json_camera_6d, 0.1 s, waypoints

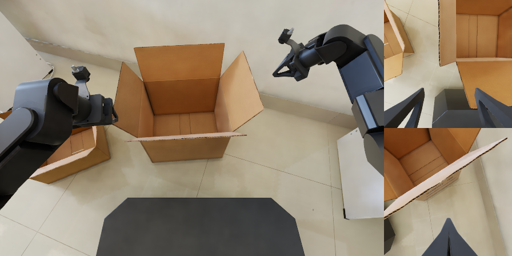R 284 -181 573, -47 20 86, 49 -75 44, 0. L -247 -23 473, 8 20 98, 99 -11 -6, 69. Base. Camera 863, 0 -50 -87
{"right": {"position": [0.284, -0.181, 0.573], "rotation": [-0.736, -0.626, -0.257, 0.488, -0.754, 0.440], "gripper": 0.000}, "left": {"position": [-0.247, -0.023, 0.473], "rotation": [-0.096, -0.974, 0.207, 0.992, -0.111, -0.061], "gripper": 0.069}, "base": [0.000, 0.000, 0.000]}

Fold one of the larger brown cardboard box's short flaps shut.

{"right": {"position": [0.284, -0.180, 0.574], "rotation": [-0.735, -0.627, -0.259, 0.487, -0.753, 0.442], "gripper": 0.000}, "left": {"position": [-0.247, -0.023, 0.474], "rotation": [-0.097, -0.973, 0.207, 0.992, -0.112, -0.060], "gripper": 0.070}, "base": [0.005, -0.001, 0.001]}
